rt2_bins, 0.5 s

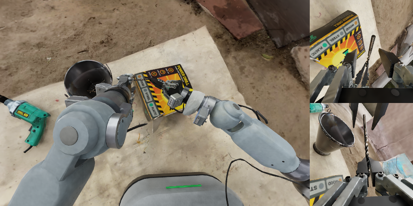R 482 148 346, 51 83 -24, 61 -14 78, 6. L 463 217 371, 56 -22 -80, 82 3 56, 40. Camera 298 201 852, 18 -12 -98, -2 -99 12

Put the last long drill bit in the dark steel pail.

0 128 128 128 128 128 128 255 132 128 126 128 128 128 153
